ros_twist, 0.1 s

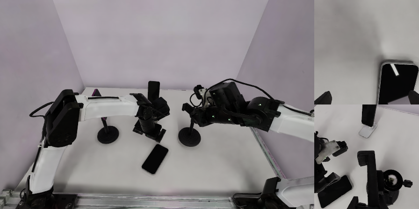R 263 -149 244, 64 42 -65, 47 -88 -11, 24. L 277 31 80, 20 -9 -98, -44 -90 -1, 93. Camera -171 3 672, 75 0 -66, 1 -100 2

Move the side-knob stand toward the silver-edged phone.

right_twist: {linear: {x: 0.000, y: 0.000, z: 0.000}, angular: {x: 0.01, y: 0.02, z: 0.01}}
right_gripper: {position: 0.000}
left_twist: {linear: {x: 0.000, y: 0.000, z: 0.000}, angular: {x: 0.00, y: 0.00, z: 0.00}}
left_gripper: {position: 0.094}
